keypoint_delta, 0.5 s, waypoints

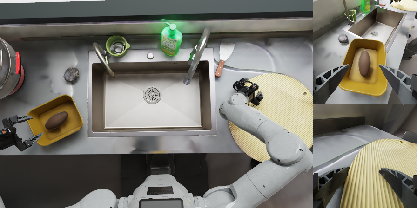R 468 1122 171, 64 61 47, 65 -10 -75, 79. L -547 980 -23, 53 77 36, 57 0 -82, 78. Camera 1316, -1 100 8, 100 1 0

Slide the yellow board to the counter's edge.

R502505483501509490499503490 L501499500501502498495500505
